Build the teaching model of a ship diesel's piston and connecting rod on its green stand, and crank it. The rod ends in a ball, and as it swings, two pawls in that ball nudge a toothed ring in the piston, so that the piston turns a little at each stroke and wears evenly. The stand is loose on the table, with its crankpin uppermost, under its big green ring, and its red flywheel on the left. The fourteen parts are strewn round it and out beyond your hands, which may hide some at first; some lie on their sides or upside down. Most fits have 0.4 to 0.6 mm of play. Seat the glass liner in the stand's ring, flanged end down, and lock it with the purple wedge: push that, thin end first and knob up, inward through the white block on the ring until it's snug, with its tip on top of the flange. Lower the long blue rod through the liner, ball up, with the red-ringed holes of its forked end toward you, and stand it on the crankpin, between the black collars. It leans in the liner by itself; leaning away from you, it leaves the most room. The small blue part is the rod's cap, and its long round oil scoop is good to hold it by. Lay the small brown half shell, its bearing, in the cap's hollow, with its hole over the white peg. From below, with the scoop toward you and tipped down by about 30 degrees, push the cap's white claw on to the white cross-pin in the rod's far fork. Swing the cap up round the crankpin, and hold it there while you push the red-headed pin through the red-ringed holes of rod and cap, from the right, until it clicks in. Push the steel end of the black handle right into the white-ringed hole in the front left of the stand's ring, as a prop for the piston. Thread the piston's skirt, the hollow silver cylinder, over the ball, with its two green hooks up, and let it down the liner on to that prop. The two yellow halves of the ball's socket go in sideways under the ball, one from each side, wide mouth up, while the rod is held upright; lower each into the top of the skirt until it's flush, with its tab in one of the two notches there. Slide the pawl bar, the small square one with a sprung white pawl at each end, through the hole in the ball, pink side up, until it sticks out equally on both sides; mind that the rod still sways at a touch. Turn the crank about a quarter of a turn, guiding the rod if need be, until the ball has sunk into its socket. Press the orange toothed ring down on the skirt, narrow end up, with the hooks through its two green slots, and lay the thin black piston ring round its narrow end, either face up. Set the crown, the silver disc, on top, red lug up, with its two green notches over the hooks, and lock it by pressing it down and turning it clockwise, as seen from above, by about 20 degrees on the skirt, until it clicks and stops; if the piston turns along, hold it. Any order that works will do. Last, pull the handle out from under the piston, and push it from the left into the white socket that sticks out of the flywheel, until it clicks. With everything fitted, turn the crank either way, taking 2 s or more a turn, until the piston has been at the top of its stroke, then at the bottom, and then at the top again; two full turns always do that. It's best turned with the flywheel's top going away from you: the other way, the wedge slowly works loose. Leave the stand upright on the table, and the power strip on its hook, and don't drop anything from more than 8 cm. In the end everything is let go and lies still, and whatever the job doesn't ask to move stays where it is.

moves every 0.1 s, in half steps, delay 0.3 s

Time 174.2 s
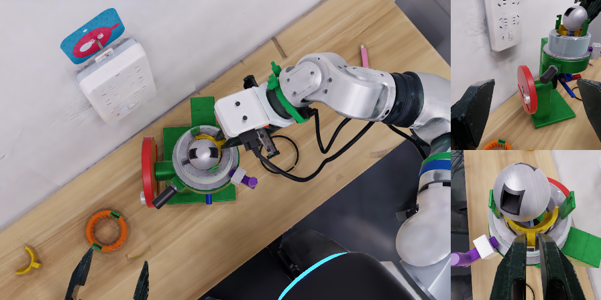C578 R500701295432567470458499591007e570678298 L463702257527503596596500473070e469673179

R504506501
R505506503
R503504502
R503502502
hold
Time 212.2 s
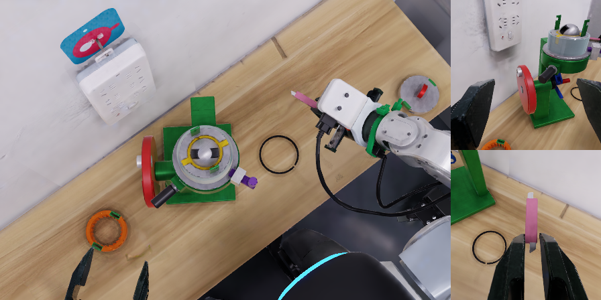C578 R534716312438564546548484586009e596690269 L463702257527503596596499473069e473678177

R458452449503460495492e489446558
R456454448501460496492
R451452447498458496492
R460470460498468496492
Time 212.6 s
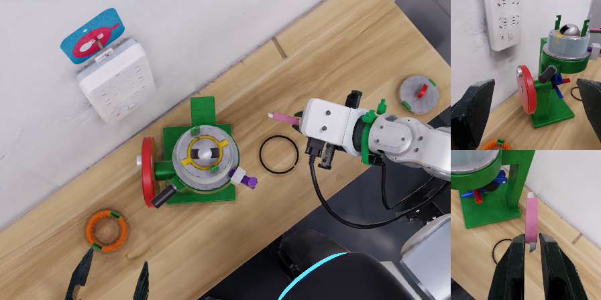C578 R527707304431564533526479594009e595686277 L463702257527503596596499473069e473678177

R470490472495480494492e477460533
R475500483493490495492e481470524
R477496491496494499492
R483498496494498501492
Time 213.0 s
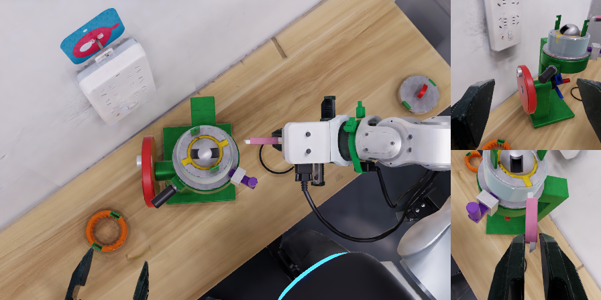C578 R518698294426565516498474597009e589676288 L463702257527503596596499473069e473678177

R487502505
R484502509
R483504510
R483506510
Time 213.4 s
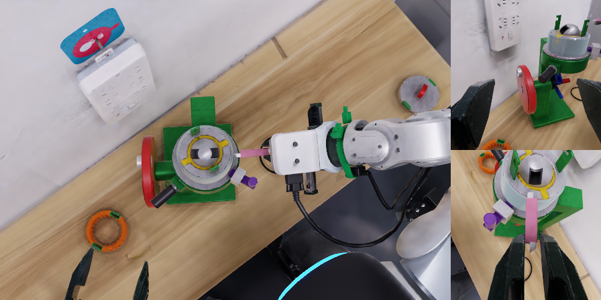C578 R515698291426567510491475596009e587672292 L463702257527503596596499473069e473678177

R483506510
R488504511
R495502511
R496498512e503494499
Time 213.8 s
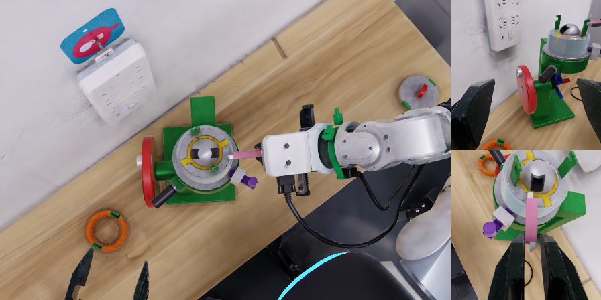C578 R512699291426566510491476597009e584673293 L463702257527503596596499473069e473678177

R495496514
R494494513
R492492512
R496494512
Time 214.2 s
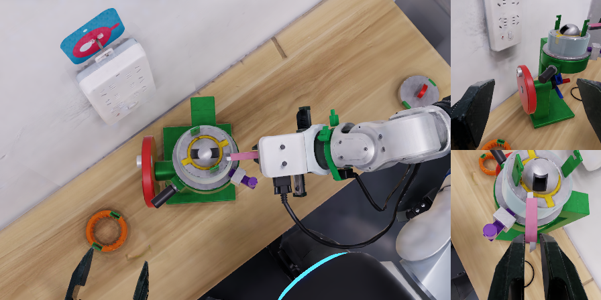C578 R512700291427567509491476597009e583674294 L463702257527503596596499473069e473678177

R498496506
R499498504
R499498504
hold
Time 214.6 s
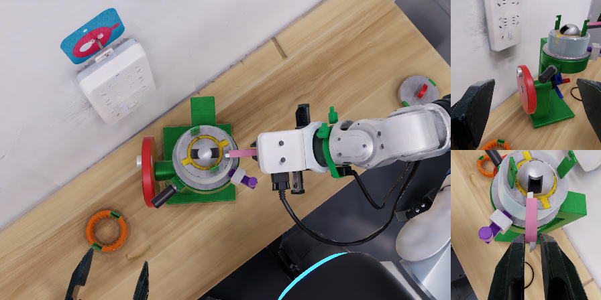C578 R511700291426567510492477597009e583673294 L463702257527503596596499473069e473678177

hold
hold
hold
R496504499
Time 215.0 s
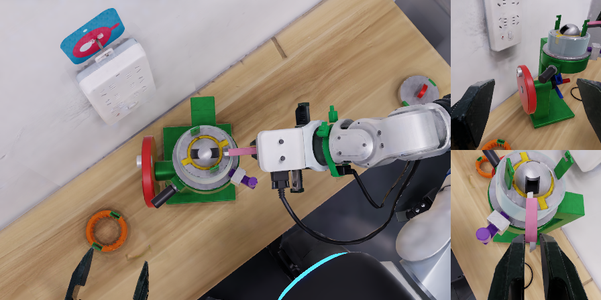C578 R511699292426566510493477597009e583673294 L463702257527503596596499473069e473678177

R490506500501502503492
R490508500
R490506500
R488504499
R489502498
R498506496
R502506494
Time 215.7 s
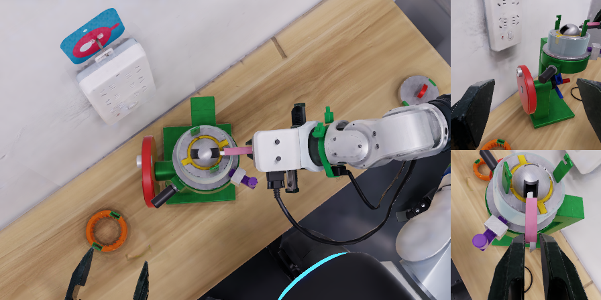C578 R509700292425565511494476597009e582675294 L463702257527503596596499473069e473678177

R502504494
R502504494
R502504494
R502504494
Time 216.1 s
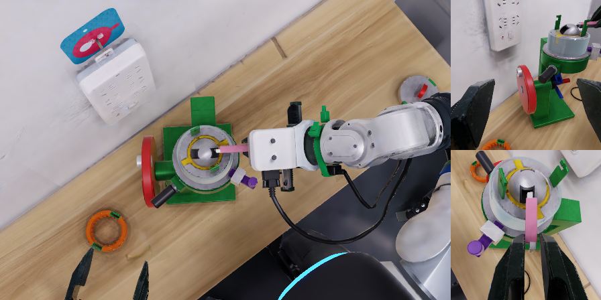C578 R508700293425565513495475597009e580675295 L463702257527503596596499473069e473678177

R501504496
hold
hold
hold
hold
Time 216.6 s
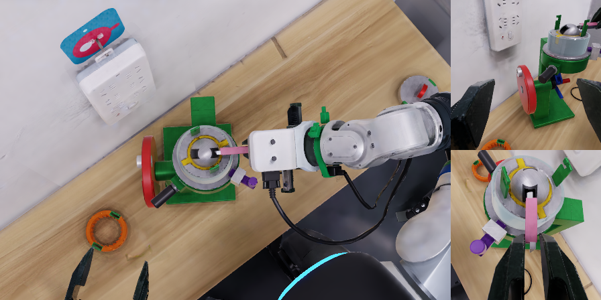C578 R508700292425565512494476597009e580675295 L463702257527503596596499473069e473678177

hold
R499500497
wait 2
R496498499
R491498499
R488500499
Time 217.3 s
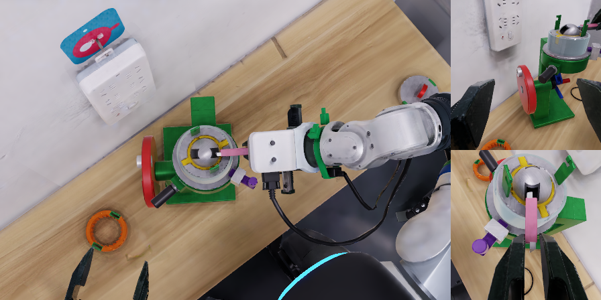C578 R508701292426566512494477597009e580675295 L463702257527503596596499473069e473678177

R490504500
R490504500
R488504499
R488504499
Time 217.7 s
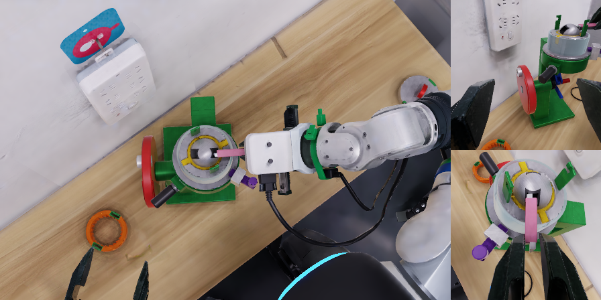C578 R507700292425565512494475597009e578676296 L463702257527503596596499473069e473678177

R491506499
R496508499
R498508499
R500508500
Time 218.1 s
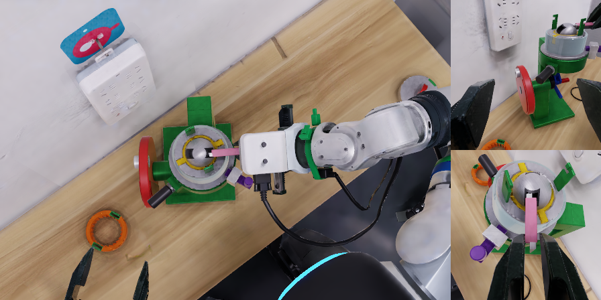C578 R505700292425564512494475597009e576676297 L463702257527503596596499473069e473678177

R501508498
R501508498e502494501
R501508498
R501508498
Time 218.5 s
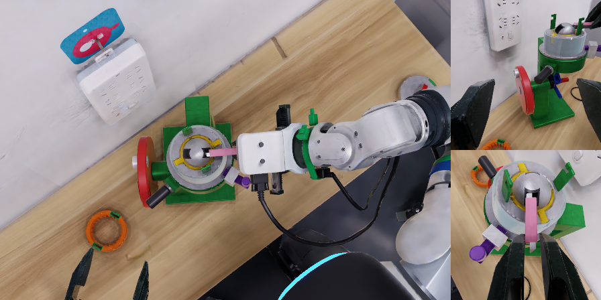C578 R504700292424564512494475597009e576676297 L463702257527503596596499473069e473678177

R498506499
R506504499
R510502500
R510500500
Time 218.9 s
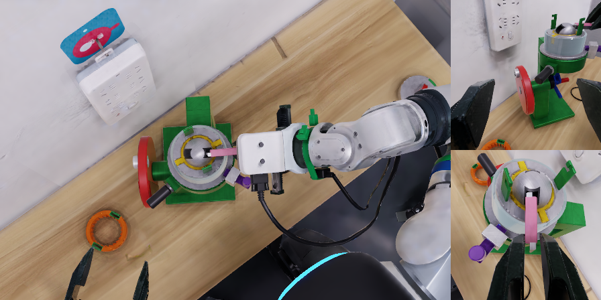C578 R505700292425565512494475597009e576675297 L463702257527503596596499473069e473678177

R509496501
R509494501
R508492503
R503492502
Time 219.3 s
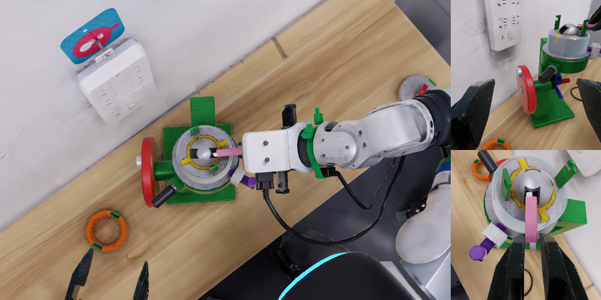C578 R507701292426567512494476597009e578674296 L463702257527503596596499473069e473678177

R499492504
R498494503
R498496503
R498496503
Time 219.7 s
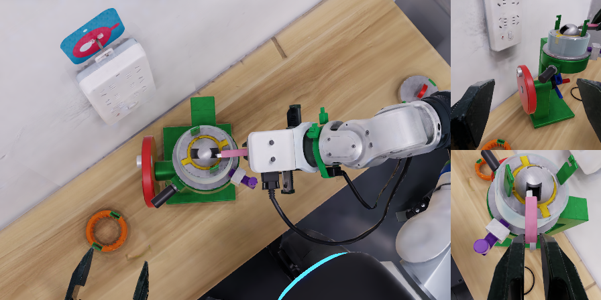C578 R508701292426566510493478597009e580674295 L463702257527503596596499473069e473678177

R498496503
R498496503
R499498502
hold
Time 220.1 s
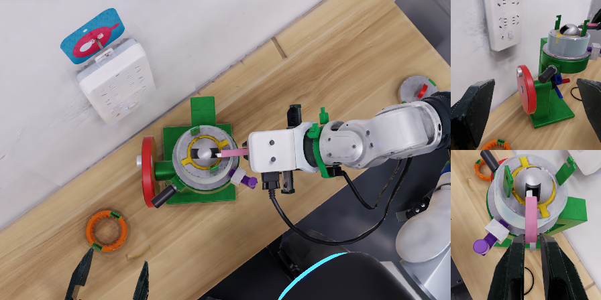C578 R508700292426566511494477597009e580674295 L463702257527503596596499473069e473678177

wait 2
R500504500500504500491
R501506498501506498491
R502508494
R504508491
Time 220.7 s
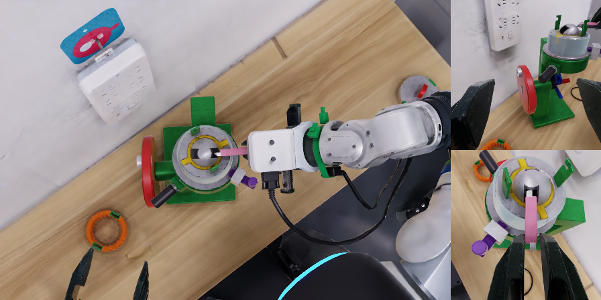C578 R508700292425565512495476597009e580674295 L463702257527503596596499473069e473678177

R500506493
R495504494
R492506494
R492510497
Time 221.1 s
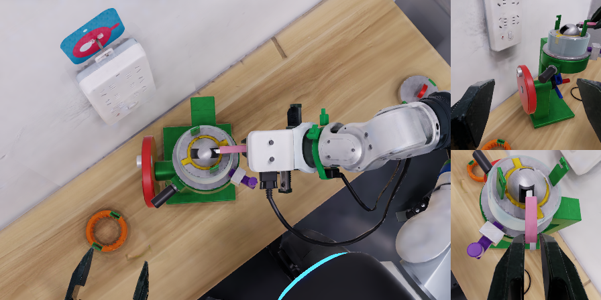C578 R508700293426565515497475597009e580674296 L463702257527503596596499473069e473678177

R492510497
R492508497
R491508496
R491510496494500498491
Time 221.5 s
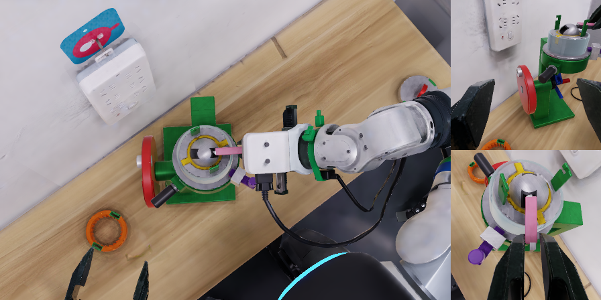C578 R506700292425565515497474597009e578675296 L463702257527503596596499473069e473678177

R495510497495500497491
R501512496495500497491
R503512495496500495491
R503512495495500497491
